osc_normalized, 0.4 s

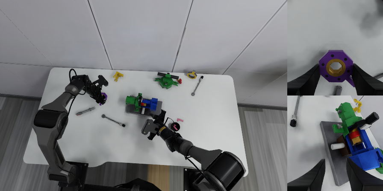R 283 -62 91, 61 47 -64, 80 -39 47, 37. L 408 231 45, 3 -17 -98, -73 -67 10, 58. Camera 58 -45 958, 38 3 -92, 5 -100 -1

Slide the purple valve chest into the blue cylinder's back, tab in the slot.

[-0.084, 0.029, 0.539, 0.108, 0.220, 0.258, 0.37, -0.170, -0.418, 0.282, -0.424, 0.259, 0.462, 0.65]
